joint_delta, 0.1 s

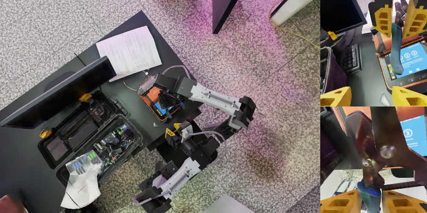R joints 31 99 92 -74 -19 47, 271 -1 185, -4 37 -93, -26 -90 -35, 17. L joints -86 76 54 -70 -67 -68, 168 41 206, 92 8 -37, -7 -93 -37, 38. Camera 168 108 1429, 9 -7 -99, -59 -81 0

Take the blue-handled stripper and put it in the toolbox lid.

R514484531501486519483 L500500500500499500499
